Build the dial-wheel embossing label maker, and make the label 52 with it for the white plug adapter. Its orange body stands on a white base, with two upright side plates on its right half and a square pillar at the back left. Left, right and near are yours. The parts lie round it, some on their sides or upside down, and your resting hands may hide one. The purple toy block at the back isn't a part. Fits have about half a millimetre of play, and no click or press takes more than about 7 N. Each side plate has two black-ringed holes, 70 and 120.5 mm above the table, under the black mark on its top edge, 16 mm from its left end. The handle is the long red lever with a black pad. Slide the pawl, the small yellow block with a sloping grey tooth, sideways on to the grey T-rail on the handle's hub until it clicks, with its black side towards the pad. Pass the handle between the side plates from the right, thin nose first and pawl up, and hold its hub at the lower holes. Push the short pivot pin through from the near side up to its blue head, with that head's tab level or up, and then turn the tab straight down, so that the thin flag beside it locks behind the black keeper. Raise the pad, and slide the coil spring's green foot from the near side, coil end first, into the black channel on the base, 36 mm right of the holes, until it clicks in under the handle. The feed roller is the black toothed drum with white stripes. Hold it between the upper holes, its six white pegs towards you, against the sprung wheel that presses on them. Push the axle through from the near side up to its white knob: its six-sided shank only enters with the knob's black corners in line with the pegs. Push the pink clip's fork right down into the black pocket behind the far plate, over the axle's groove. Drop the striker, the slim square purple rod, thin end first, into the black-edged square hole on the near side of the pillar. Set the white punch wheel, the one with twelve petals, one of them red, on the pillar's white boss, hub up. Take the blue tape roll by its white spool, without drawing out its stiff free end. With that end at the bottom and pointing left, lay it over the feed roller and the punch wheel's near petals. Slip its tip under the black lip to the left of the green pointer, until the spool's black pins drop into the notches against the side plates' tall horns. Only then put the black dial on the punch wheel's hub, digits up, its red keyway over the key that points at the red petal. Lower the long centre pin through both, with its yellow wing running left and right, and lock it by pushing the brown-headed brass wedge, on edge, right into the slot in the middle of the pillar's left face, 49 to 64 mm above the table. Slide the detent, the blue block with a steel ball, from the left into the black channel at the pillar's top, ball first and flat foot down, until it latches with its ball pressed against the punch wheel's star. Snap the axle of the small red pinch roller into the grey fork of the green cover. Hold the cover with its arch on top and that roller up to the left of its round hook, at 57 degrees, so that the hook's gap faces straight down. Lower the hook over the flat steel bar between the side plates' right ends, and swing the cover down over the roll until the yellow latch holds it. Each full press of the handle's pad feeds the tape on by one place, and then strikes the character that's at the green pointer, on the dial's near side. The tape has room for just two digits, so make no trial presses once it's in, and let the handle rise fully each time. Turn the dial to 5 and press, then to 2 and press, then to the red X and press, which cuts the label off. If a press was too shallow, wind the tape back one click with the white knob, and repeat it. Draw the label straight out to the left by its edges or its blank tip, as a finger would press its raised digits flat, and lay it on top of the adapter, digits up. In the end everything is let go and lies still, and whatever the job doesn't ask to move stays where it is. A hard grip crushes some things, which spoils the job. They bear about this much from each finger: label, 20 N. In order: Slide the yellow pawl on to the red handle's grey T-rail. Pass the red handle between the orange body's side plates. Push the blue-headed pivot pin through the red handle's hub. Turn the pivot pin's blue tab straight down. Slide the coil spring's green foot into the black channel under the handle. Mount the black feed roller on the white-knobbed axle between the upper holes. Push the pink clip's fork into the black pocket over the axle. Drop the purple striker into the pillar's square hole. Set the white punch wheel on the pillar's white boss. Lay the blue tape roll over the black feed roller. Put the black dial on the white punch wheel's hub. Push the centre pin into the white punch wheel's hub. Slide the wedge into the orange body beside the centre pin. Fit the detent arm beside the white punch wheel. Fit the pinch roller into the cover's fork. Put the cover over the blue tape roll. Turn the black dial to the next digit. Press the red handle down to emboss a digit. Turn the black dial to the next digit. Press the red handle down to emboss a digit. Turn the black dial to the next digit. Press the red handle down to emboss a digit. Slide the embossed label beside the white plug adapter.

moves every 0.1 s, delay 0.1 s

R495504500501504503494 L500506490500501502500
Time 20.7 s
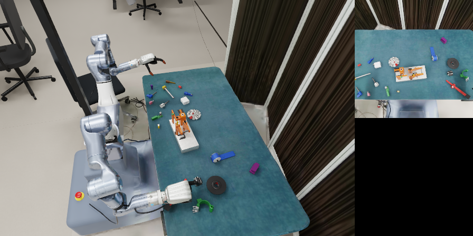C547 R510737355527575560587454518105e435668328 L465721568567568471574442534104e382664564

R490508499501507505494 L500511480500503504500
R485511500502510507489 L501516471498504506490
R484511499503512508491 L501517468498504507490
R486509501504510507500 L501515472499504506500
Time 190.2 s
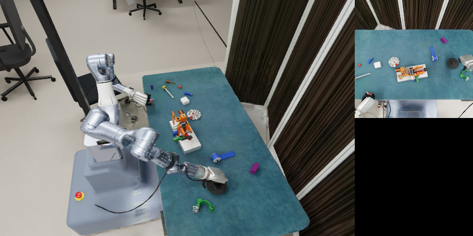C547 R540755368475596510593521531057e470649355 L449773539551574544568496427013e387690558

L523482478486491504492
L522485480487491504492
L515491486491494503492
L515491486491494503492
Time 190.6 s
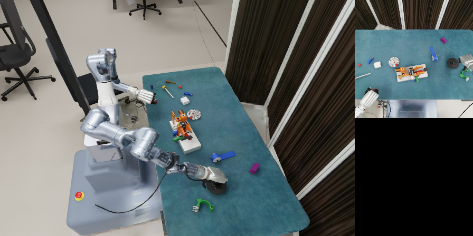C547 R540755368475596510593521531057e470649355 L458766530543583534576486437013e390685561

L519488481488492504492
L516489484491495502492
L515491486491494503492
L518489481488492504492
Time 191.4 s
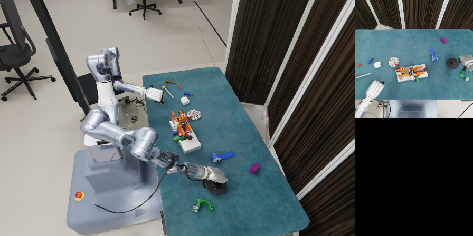C547 R540755368475596510593521531057e470649355 L472757518531594516588478458013e394685561

L515491483490494503492
L519489479488492504492
L516489482490494502492
L515490483489494503492
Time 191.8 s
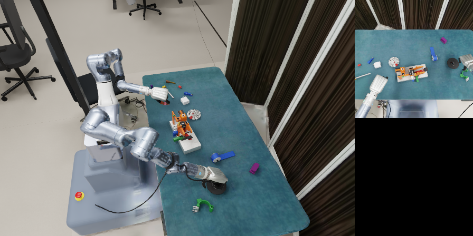C547 R540755368475596510593521531057e470649355 L480751509527596503592475471013e399688559

L519488480487492504492
L516489483490495502492
L515490483490494502492
L519487480487492503492
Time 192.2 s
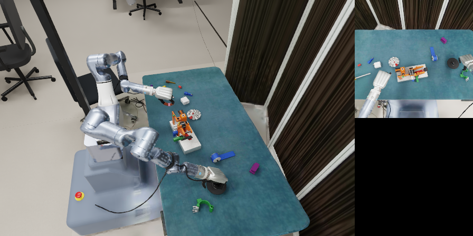C547 R540755368475596510593521531057e470649355 L486748503524597492595475482013e404692557

L515489481489495502492
L514490483490494503492
L518488478487492504492
L514490482490495502492
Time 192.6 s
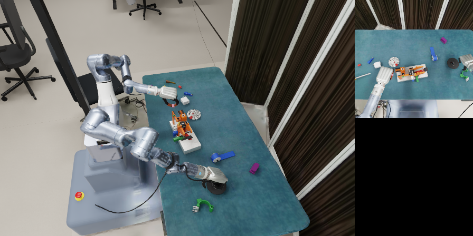C547 R540755368475596510593521531057e470649355 L493743496521595478597477496013e411696552

L513492482490494502492
L517490478486491503492
L512492483490495502492
L511494484491495502492e517504485
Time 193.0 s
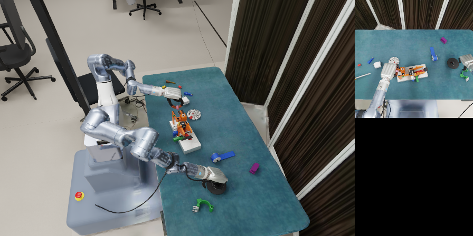C547 R540755368475596510593521531057e470649355 L499739488521591465598481509013e420701544

L515492478487492503492
L517489470484491503492
L516491472483491504492
L515492473484492503492e522501474
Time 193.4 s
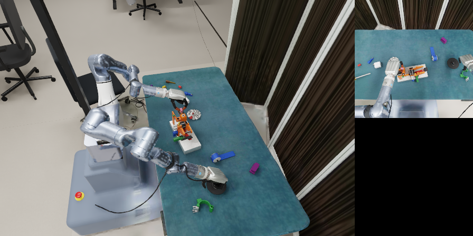C547 R540755368475596510593521531057e470649355 L506735478523582448596489525013e428704534

L514492475486492503492e523496478
L509495482492495502492
L507500486493496501492
L507504488493496501492e510495493
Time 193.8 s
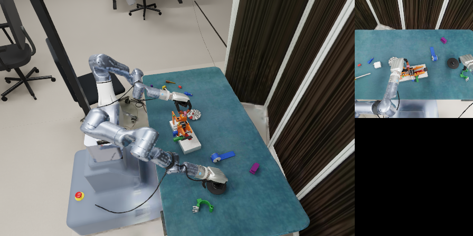C547 R540755368475596510593521531057e470649355 L511733470525575438594496534013e434704527

L506503489494497501492e512491495
L503503494497499501492
L501505498
L500507499e506492502
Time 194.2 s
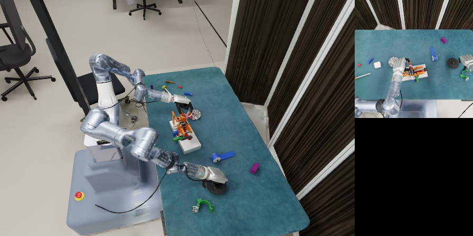C547 R540755368475596510593521531057e470649355 L513735467527570434592500538013e437703525

L500507499e508490503
L500507500
L500507500
L501506500
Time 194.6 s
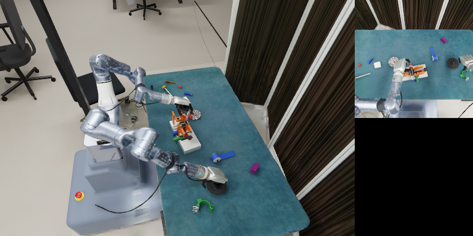C547 R540755368475596510593521531057e470649355 L513738467527570434592500538013e439701526

L500503500e504494501
Le505493501
hold
hold
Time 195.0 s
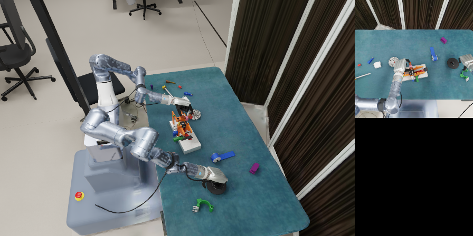C547 R540755368475596510593521531057e470649355 L513739467527570434592501538013e439700526

hold
L501501500500501502492
L501502500500501503492
L501502500
L501503500
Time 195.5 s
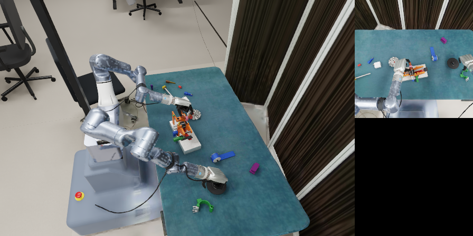C547 R540755368475596510593521531058e470649355 L513739467525570433593503537013e440699526

L501503500e504493502
L500503500e505492503
L500503501
L500504501
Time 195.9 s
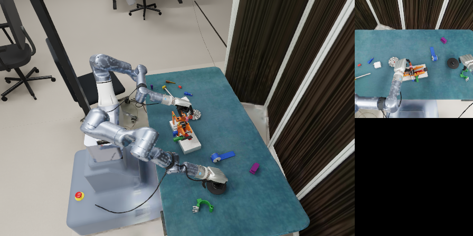C547 R540755368475596510593521531058e470649355 L513741467525570433593503537013e441697527

L500503500
L500503500
L500503500
L500504500e503495501
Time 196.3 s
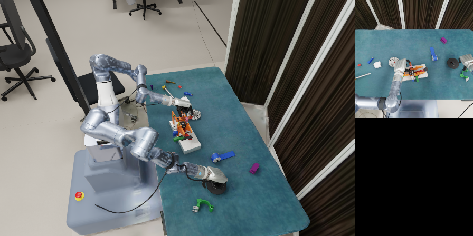C547 R540755368475596510593521531058e470649355 L513742467525571434593503537013e441697527

L500505499e503495501
L501507500
L500506500
L500504500
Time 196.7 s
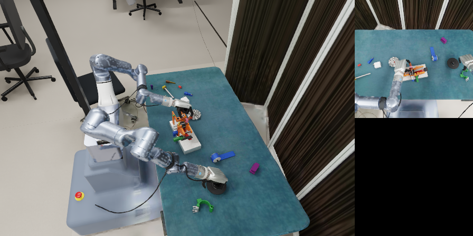C547 R540755368475596510593521531058e470649355 L513744467525570433593503537013e441697527

L500503500
L500502500
Le502496501
Le502496501
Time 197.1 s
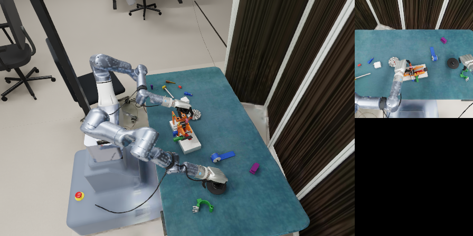C547 R540755368475596510593521531058e470649355 L513744467525570433593503538013e441697527

hold
hold
hold
L500501500
L500502500
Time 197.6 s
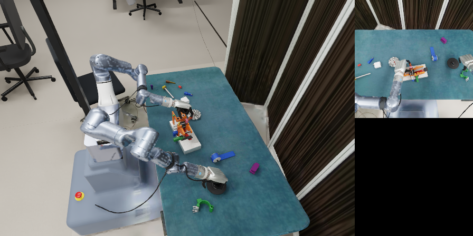C547 R540755368475596510593521531058e470649355 L513745467525570433593503537013e442696527

L500503500
L500503501
L500502500
L501502500
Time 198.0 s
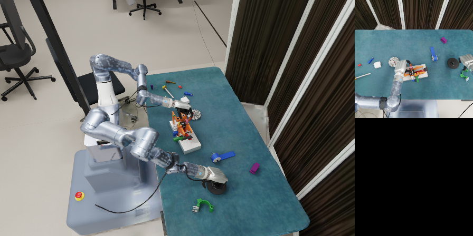C547 R540755368475596510593521531058e470649355 L513745467524570433593503537013e442696527

L501502500e503495501
L500502501e504494501
L500500500
hold
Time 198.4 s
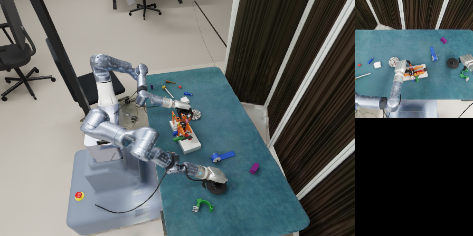C547 R540755368475596510593521531058e470649355 L513746466525570433593503537013e442695526

hold
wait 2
L500500500500500500514
L500500500500500500514
L500500500500500500510
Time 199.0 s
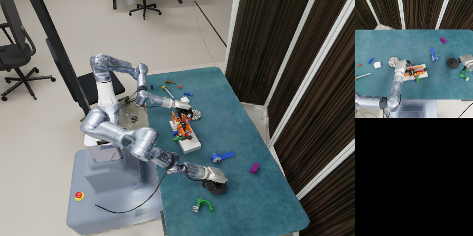C547 R540755368475596510593521531058e470649355 L513746466525570433593503537014e443695526

hold
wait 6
L500497500
L500494500
L500495501
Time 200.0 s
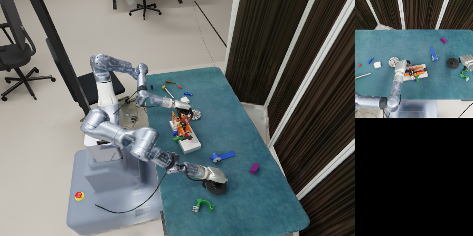C547 R540755368475596510593521531058e470649355 L513745466524570433593503537016e443695526

L500495501
L500494501
L500495501
L500496501
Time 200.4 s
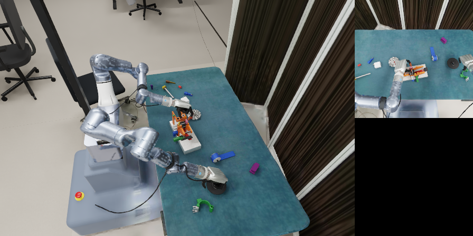C547 R540755368475596510593521531058e470649355 L513743466524570433593503537016e443694527

L500494501
L501495501
L500498500500500500481
L498500499500500500481
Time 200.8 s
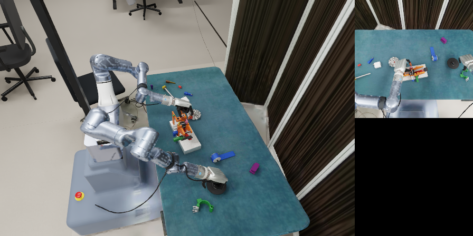C547 R540755368475596510593521531058e470649355 L513741466524570433593503537011e444693527

L499502500
L500505500
L500505500
L499504500
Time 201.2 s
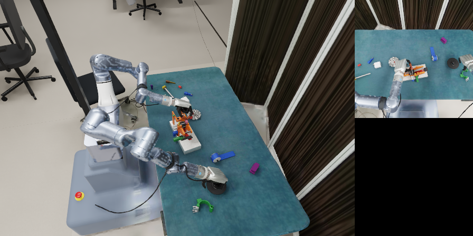C547 R540755368475596510593521531058e470649355 L513742466525570433593502537000e444693527

L500503500
L500503500
L500503500
L499503500
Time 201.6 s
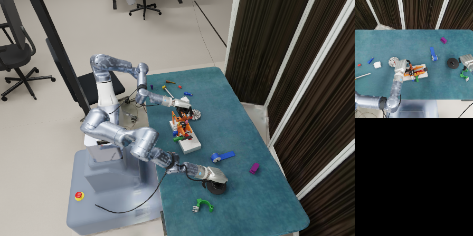C547 R540755368475596510593521531058e470649355 L513743466525570433593502537000e444693526

L499503501e502497500
L500503501e502496500
L500503501
L500503500
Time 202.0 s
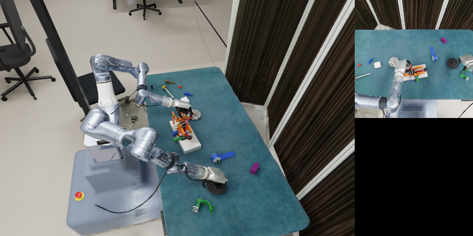C547 R540755368475596510593521531058e470649355 L513744466525570433593503537000e444693526

L500503500
L499504500
L499505500
L499506500
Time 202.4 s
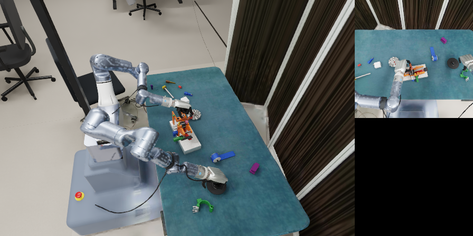C547 R540755368475596510593521531058e470649355 L513744466525570433593502537000e444693526

L498506500
L497507499
L500500500500500500500
hold
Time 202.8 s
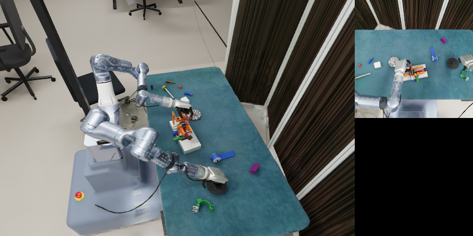C547 R540755368475596510593521531058e470649355 L514743466526570433593501537000e444693526

hold
hold
L497490504500500501514
L495479508501500501505
L492486521502498500500
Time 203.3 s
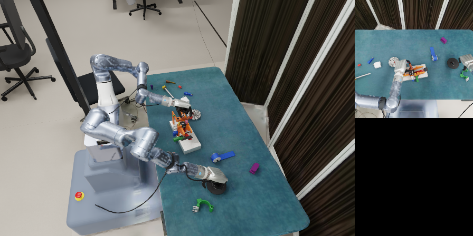C547 R540755368475596510593521531058e470649355 L512740467525570433593502536004e443692529

L487500530502498500500
L484507533503498501506
L485507532503498501508
L484507532502498501506
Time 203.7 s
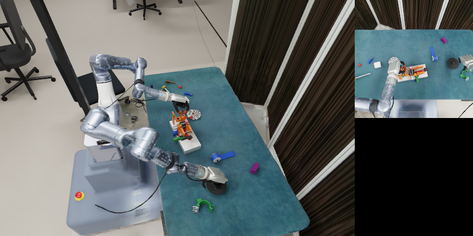C547 R540755368475596510593521531058e470649355 L506741479525573436592502538003e439690537

L484507532502498501500
L484507531503499501505
L484507531503499501505
L485506531503499501500
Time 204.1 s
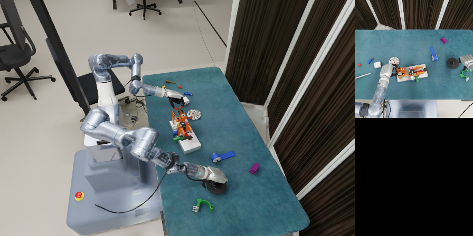C547 R540755368475596510593521531058e470649355 L500744490525575439592502540004e433688545

L484506531503499500505
L484507532502499500505
L484507531502498501500
L484506531503498501506
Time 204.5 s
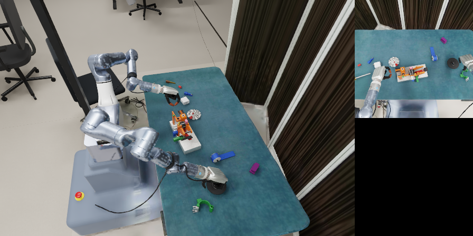C547 R540755368475596510593521531058e470649355 L492747504525578443591502542006e422684554

L483507531503499501506
L483507531503499501500
L483507530503499501506
L483507530503499501506
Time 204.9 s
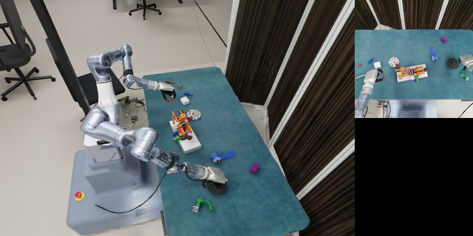C547 R540755368475596510593521531058e470649355 L486749515525580446590502543010e414680559

L484507531503499501500
L484507531503499501506
L483507531503499501506
L483507531503499501500
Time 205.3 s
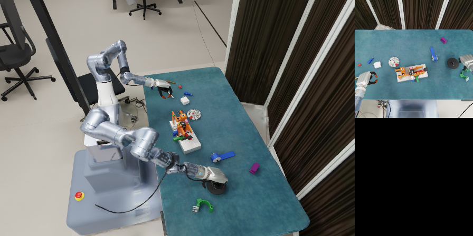C547 R540755368475596510593521531058e470649355 L478753529524583449589502545015e404673563

L483507531503500502506
L482507531503500502505e485483504
L483507531503499501500
L483507530503499501506
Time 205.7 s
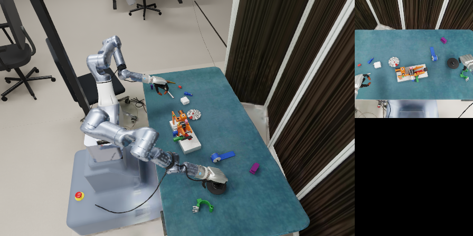C547 R540755368475596510593521531058e470649355 L471756542523585452589502546017e397667565

L482507530503500501506
L482507530504500502505
L482508530504499502507
L483507530503499501506
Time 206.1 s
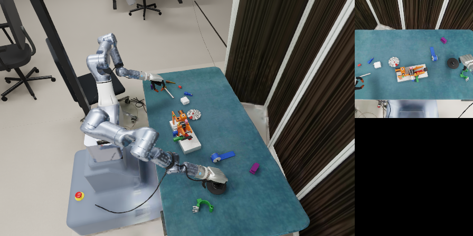C547 R540755368475596510593521531058e470649355 L465758553522587456588502548020e392664565

L483508530503500501500
L483508530503500502506
L482508530503500502506
L482507530503499501505
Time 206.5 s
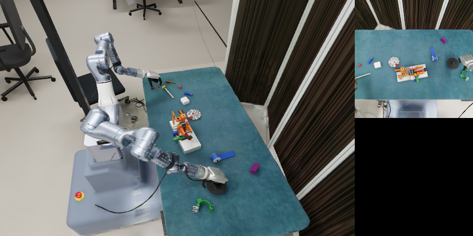C547 R540755368475596510593521531058e470649355 L458762567522589459587501549025e387662565

L483507528503500501506
L485506523503500502506
L488506518
L491505515
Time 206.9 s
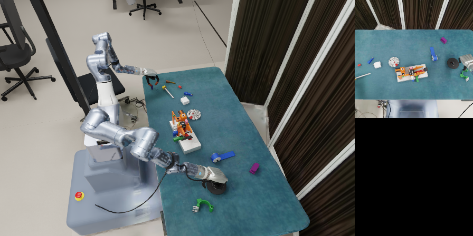C547 R540755368475596510593521531058e470649355 L452764577521590462586501550028e384662564

L493503510501500501500
L494503506
L495502507501500500500
L495503508
